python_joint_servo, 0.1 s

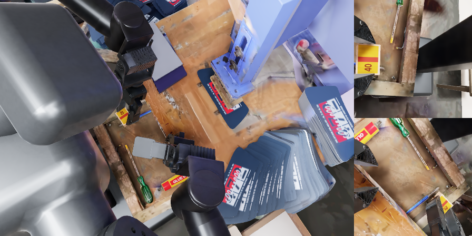R joints -36 -57 84 -135 32 26 62, 185 -66 31, -8 31 -95, 67 72 18, 36. L joints -33 51 -76 -113 -32 -28 -74, 124 102 -5, -38 -16 -91, -8 99 -14, 50. Camera 135 -197 957, 13 21 -97, 85 -52 0
right.servo_j([-0.627, -0.997, 1.475, -2.364, 0.558, 0.451, 1.077])
right.gripper.move(0.036)
left.servo_j([-0.571, 0.887, -1.329, -1.978, -0.559, -0.483, -1.293])
left.gripper.move(0.050)

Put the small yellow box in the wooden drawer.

right.servo_j([-0.696, -0.960, 1.476, -2.318, 0.582, 0.346, 1.114])
right.gripper.move(0.037)
left.servo_j([-0.545, 0.790, -1.400, -1.940, -0.635, -0.440, -1.369])
left.gripper.move(0.047)
